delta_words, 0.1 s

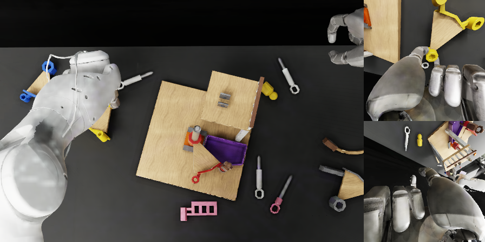R 308 780 316, -26 97 2, -8 0 -100, 19, tips -47 -80 194, -43 -106 194, -26 -77 96, -8 -80 90, 10 -86 79. L -187 1000 257, 10 89 -45, -63 41 66, 27, tips -47 78 193, -46 115 194, -25 79 99, -6 81 93, 14 87 84. Camera 1030, 0 98 20, 100 0 0

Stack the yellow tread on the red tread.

R right 0 open 1t500499500i500500500r500500500l500500500 L left 1 up 27 tipaway 0 close 27i500500500m500500500
